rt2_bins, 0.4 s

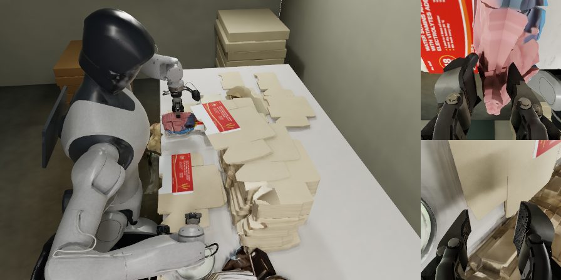R 273 -249 70, 5 76 -65, 4 64 76, 50. L 245 393 121, 1 -1 -100, 4 -100 1, 28. Camera 254 -909 996, 9 77 -63, 99 -12 0

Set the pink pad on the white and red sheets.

0 128 128 128 128 128 128 149 128 164 112 128 129 130 255
